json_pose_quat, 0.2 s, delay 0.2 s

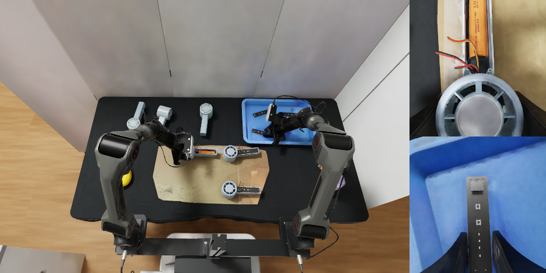R 429 -243 17, 14 49 -86, 96 -28 0, 20. L 323 109 32, 0 -51 -86, -100 2 -1, 59. Camera -110 30 1013, 46 1 -89, 2 -100 0
{"right": {"position": [0.429, -0.243, 0.017], "rotation": [0.159, -0.773, -0.577, -0.210], "gripper": 0.020}, "left": {"position": [0.323, 0.109, 0.032], "rotation": [0.186, 0.674, -0.690, 0.188], "gripper": 0.059}}

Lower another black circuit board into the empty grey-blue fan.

{"right": {"position": [0.427, -0.233, 0.038], "rotation": [0.162, -0.771, -0.579, -0.212], "gripper": 0.013}, "left": {"gripper": 0.018}}
